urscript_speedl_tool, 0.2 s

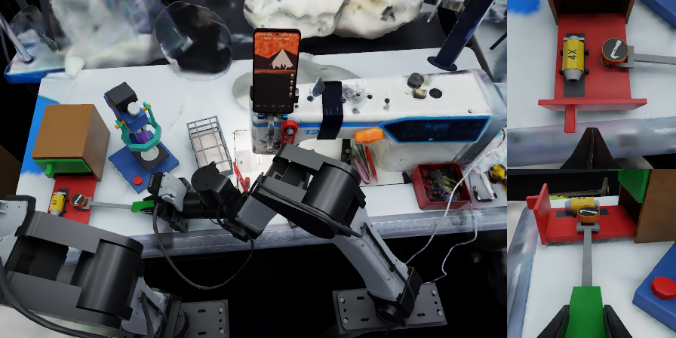R -226 782 330, -96 26 9, 10 -1 100, 22. L -408 723 246, -1 74 67, 100 0 1, 0. Camera 826, 0 88 47, 100 0 0

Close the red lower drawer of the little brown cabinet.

speedl(in_tool([0.002, 0.000, -0.002, 0.00, 0.00, 0.00]), a=5) # right
rq_move(255) # right
speedl(in_tool([0.000, 0.000, 0.000, 0.00, 0.00, 0.00]), a=5) # left
rq_move(255) # left
